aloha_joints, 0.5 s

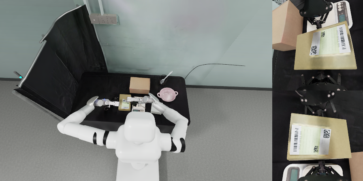R joints 50 24 -69 -86 5 32 40, 431 90 76, 19 62 -76, 96 4 28, 0. L joints -50 70 78 -96 -13 -6 -28, 425 227 79, 41 -59 -70, -88 -4 -48, 0. Camera -150 8 1377, 49 3 -87, 9 -100 1
[-0.865, 1.223, 1.360, -1.672, -0.220, -0.104, -0.487, 0.00, 0.868, 0.417, -1.197, -1.509, 0.093, 0.557, 0.701, 0.00]

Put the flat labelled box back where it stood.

[-0.802, 1.256, 1.389, -1.547, -0.211, -0.267, -0.431, 0.00, 0.843, 0.256, -1.249, -1.362, 0.061, 0.524, 0.637, 0.00]
